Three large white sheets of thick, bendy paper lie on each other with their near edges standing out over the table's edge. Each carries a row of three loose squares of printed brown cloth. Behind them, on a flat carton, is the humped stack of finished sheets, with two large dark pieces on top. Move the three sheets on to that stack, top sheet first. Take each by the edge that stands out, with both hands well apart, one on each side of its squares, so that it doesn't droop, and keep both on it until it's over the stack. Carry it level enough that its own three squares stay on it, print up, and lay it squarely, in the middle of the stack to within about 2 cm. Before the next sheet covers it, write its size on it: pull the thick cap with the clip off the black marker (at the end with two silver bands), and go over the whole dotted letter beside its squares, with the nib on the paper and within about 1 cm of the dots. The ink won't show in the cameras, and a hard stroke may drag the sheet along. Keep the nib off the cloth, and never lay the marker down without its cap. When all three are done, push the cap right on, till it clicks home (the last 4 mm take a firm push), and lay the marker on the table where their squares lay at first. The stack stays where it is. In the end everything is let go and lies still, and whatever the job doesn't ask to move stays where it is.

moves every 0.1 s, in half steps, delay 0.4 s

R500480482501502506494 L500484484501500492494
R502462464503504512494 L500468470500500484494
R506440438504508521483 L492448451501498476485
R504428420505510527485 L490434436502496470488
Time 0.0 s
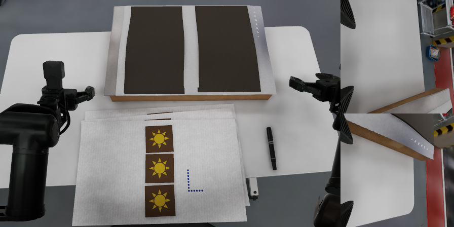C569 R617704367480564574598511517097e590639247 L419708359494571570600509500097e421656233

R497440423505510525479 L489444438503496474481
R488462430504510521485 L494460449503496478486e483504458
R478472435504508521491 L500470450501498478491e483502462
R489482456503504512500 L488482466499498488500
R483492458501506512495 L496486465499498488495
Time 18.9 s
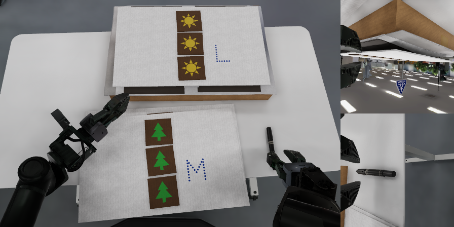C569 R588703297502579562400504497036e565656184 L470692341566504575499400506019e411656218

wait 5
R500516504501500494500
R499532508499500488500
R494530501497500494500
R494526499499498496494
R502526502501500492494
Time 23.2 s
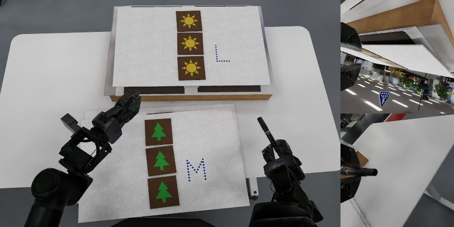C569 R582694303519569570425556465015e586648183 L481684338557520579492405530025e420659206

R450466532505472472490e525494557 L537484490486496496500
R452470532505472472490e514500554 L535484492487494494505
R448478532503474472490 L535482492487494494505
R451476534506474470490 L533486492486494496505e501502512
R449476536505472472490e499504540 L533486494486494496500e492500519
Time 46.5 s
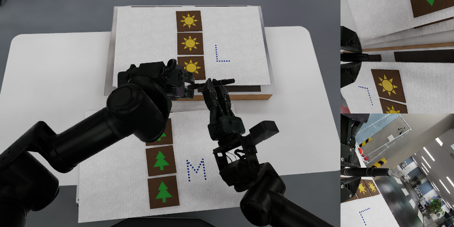C569 R531664340480504598582556515015e602642219 L521680343547582531501464593016e431636267

R487520504 L504498497
R489520505 L504498497
R489520505 L502500496
R489518505 L502500496
R491516505
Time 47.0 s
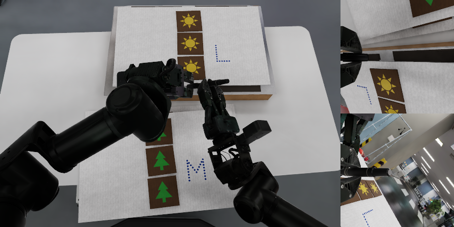C569 R528667342480503598581556515015e598645220 L520680343547582532500464593016e431636267

R492516503
R494516503 L502500496
R491520505 L504500497
R492520503 L507500495
R496518501 L509498491
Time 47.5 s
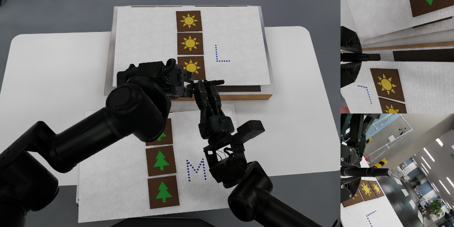C569 R526670343480503598581556515015e595647221 L520680343547582532500464593016e431636267

R498516500 L513496492
R498516498 L513496492
R498516498 L513496490
R498516498 L513496490
R498516498 L513496490
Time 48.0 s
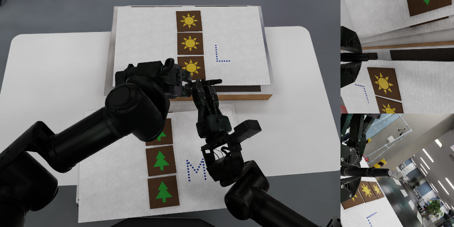C569 R525670344480502598581556516015e593648221 L519680344546583533500463593016e430636267

R498516498 L513496490
R498516498 L513496490
R507504495496500498518 L513496492
R515492490496500498518 L513494492
R518494466498500498516 L511496491
R517496446500500500507 L496502501
R515506429 L496502503
R513508425 L496502503
R513510423 L496502501
R508510449
R510518449495498509500 L482504498500504504490
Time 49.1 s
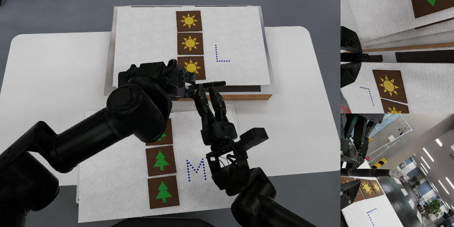C569 R528669336480503598582555515032e598645218 L521679342548582531501464593016e431636267

R513518439494498519500 L469506492501508508490
R513530425491496523500e509490445 L461506491503508510490
R506520452494498513500e503496460 L479502493501506506490
R512524455494500513500 L465504490501508510490
R513520445495498522500 L446508483502514516490
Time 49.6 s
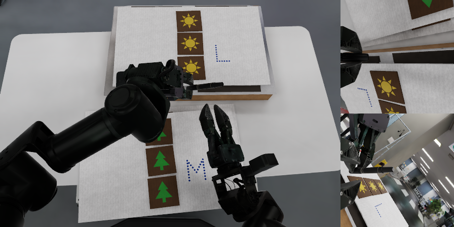C569 R531670322479503598579560515032e603642209 L519681342546583530503464593016e429635267

R513536429491498523500 L429512485504516521490
R506526452492498513500 L457506491503510512490
R506524452494498515500 L457506489501510512490
R511522441495498522500 L446508481502516518490
R511536427491498523500 L429510485504516521490
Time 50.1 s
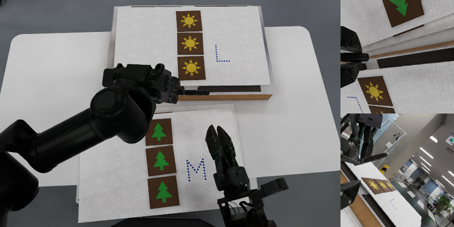C569 R534675308477502597567573514032e604640199 L507683339539588527516464592016e421633267

R508526453492498513500 L459506489501510512490
R508522455492498513500 L457506489500510514490
R511520443495498522500 L444508483502514518490
R511532427493498523500 L428512483504516521490
R506524452494498513500 L457508489501510512490
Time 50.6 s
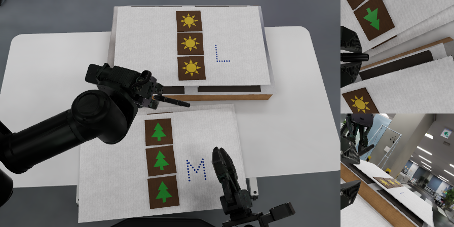C569 R536681294475503597553584512032e605638192 L494686335530592524530467589016e410628266

R508522455492498513500 L457506489501510512490
R511524443493498521500 L444508483502514516490
R512532431491498525500e501480462 L428512481502516520490
R509522457494498513500e499486472 L459508487500510514490e474470499
R511526457494500513500 L457506489500510514490e476468499
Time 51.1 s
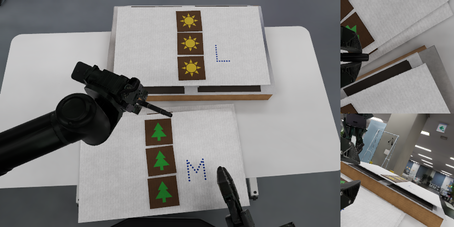C569 R538686282473502596539592509032e606635187 L481688331519595523544471585016e403624264

R511530447495498522500 L443508485502516518490
R512540435491498523500 L428512483502516520490
R511524459494500513500 L457508487501510512490
R509526459494498513500 L455506486503508512490
R510534449495498522500 L444508483502514516490
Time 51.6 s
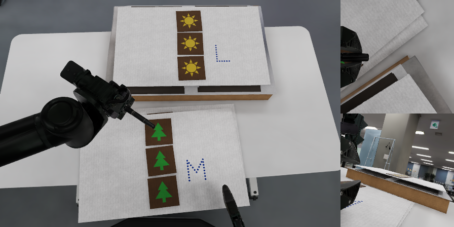C569 R541692269471501596522597506032e606631181 L467691328508597522557477579016e395618262

R513544439493498521500 L430514479500516520490e470470484
R509528463494500513500 L457508489500510514490e483474494
R506512487 L455506488502510514490
L443508485502514516490
L428514479500516520490
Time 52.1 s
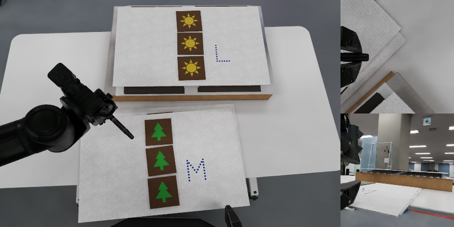C569 R543700255469499595504600502032e606630178 L452693324496597523568486572016e388614257

L457506487501510512490
L457506487501508512490
L443508485502514518490
L428514479499516522490
L458508485499510512490
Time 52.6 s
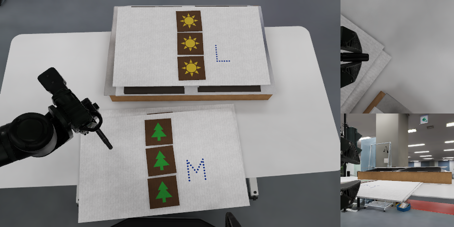C569 R544702252469500595500600500032e605630177 L438696320485596525577495563016e383609253

L457510487501508512490
L445512485502514516490
L430520477500516520490
L460512485501508512490
L462516485
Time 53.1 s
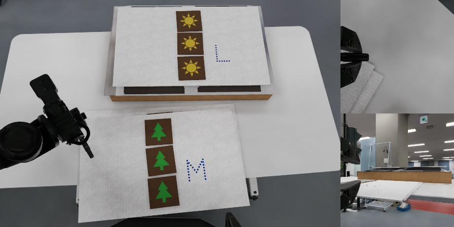C569 R544702252469500595500600500032e605630177 L425698317475593528583506555016e379607248

L450524484
L438528478
L446528481
L453528486
L457526487
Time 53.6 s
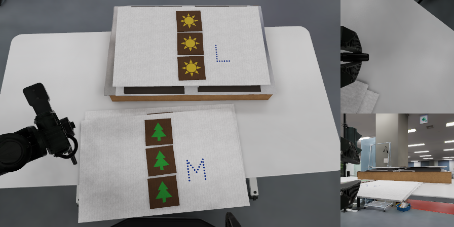C569 R544702252469500595500600500032e605630177 L413702314469590532587513548016e375605243

L465520488
L475516491
L485516494
L493518495
L495518495
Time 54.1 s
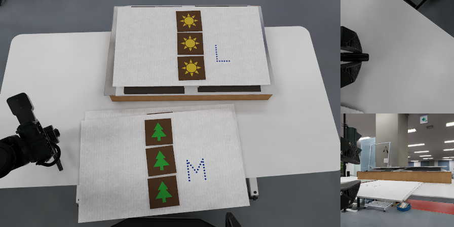C569 R544702252469500595500600500032e605630177 L401708311469590531586513549016e372604237

L498516498
L498516498
L498516498
L496514498
L498506500
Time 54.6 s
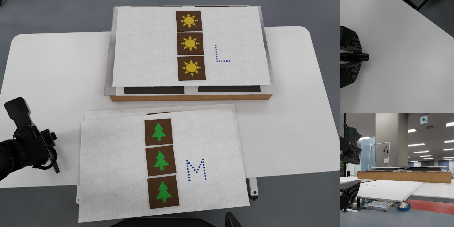C569 R544702252469500595500600500032e605630177 L398712309468590531586514549016e372604236

hold
hold
hold
L502500500500500500514
L500500500500500500514
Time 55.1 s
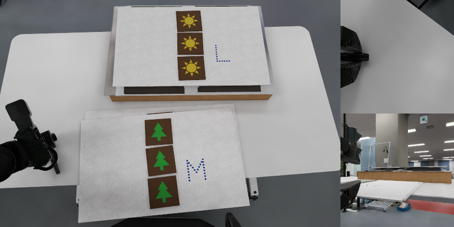C569 R544702252469500595500600500032e605630177 L398715309468590531586514549016e372605237

L500500500500500500512
L500500500500500500506
hold
hold
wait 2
L509478491
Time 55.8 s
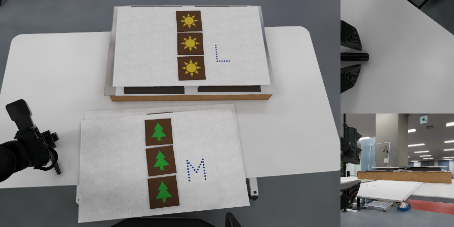C569 R544702252469500595500600500032e605630177 L398715309468590531586514549029e372605236

L516454484
L526432483508502485500
L530424482516502472500
L525428473518498468500
L530434471518498466500
L535452462518500466500
L538466454518500468500
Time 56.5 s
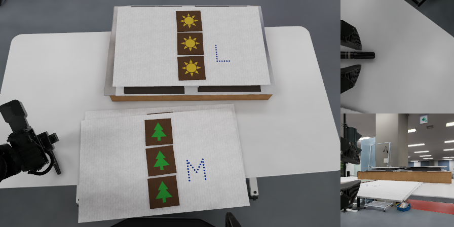C569 R544702252469500595500600500032e605630177 L402706306475591534587506548029e369600230

L542488441516500470500
L544498437516500468500
L528506451507498479500
L526508451506498481500
L545502449513500473500
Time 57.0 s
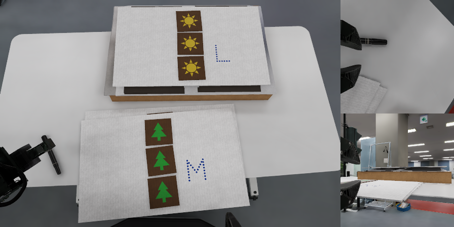C569 R544702252469500595500600500032e605630177 L411692298502586551584471546029e365588209

L528510449506500481500
L528508451507500479500
L539502448513500473500
L526510451506498483500e500496504
L530510449507498479500e499502512
